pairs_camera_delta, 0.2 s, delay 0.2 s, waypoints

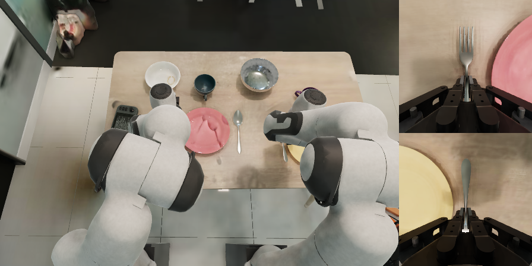R 353 25 1112, -1 42 91, -100 7 -4, 5. L -131 -15 1151, -2 37 93, 100 4 1, 6. Camera 1094, 2 -38 -92

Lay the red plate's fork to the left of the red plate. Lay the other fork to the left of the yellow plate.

R: position x=-13 y=+6 z=+36 rotation rx=-0.1 ry=+1.6 rz=+5.2 grip=-5 | L: position x=+2 y=-7 z=+12 rotation rx=+0.0 ry=+0.2 rz=-0.6 grip=-6
